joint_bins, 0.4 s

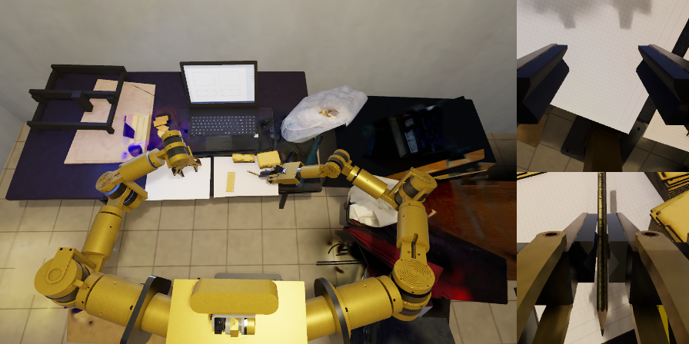R joints -29 54 22 -79 80 48 -21, 522 -68 58, 25 65 -71, 93 -36 0, 7. L joints 11 76 -24 -73 -64 109 -93, 515 263 100, 13 6 -99, 42 -91 0, 51. Camera -24 -31 1272, 42 -1 -91, 1 -100 2

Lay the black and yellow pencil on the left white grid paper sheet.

129 152 132 145 104 132 148 0 128 128 128 128 128 128 127 146
